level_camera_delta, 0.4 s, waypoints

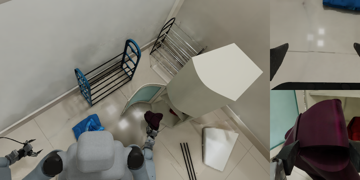R 473 1551 309, 33 29 90, 94 -1 -34, 69. L -468 1632 124, 55 67 50, 67 0 -74, 100. Camera 1804, 18 91 37, 98 -19 0

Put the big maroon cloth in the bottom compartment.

R535501526502529501460 L500500500500500500501
